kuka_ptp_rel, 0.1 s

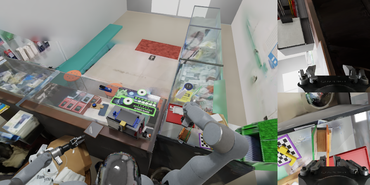R joints -84 -64 20 106 12 30 -32, 434 -443 163, 19 -15 -97, 62 79 0, 19. L joints 91 -2 -8 -86 48 -26 -46, 457 358 8, 62 -74 -26, -4 31 -95, 69. Camera -105 -49 1154, 67 -5 -74, -6 -100 1

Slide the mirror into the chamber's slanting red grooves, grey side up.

R: GRIP(20.0)
L: PTP_REL {A1 -0.03, A2 -3.46, A3 -0.08, A4 -0.17, A5 -0.19, A6 0.09, A7 -0.93}
L: GRIP(69.5)
